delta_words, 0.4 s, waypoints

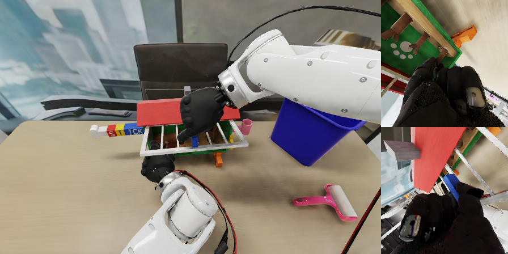R 4 353 313, 0 98 19, 100 -1 5, 10, tips -13 -141 199, -12 -155 192, -21 -125 110, -6 -125 109, 8 -117 98. L -85 470 355, 28 30 91, -96 7 27, 8, tips -5 136 201, 1 148 191, -19 123 108, -9 124 94, 8 116 92. Camera 612, 0 72 69, 100 0 0

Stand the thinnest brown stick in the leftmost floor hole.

R right 0 tipaway 0 close 10t500500500 L left 2 down 3 away 26 tipnear 1 close 8t500500500i500500500r500500500
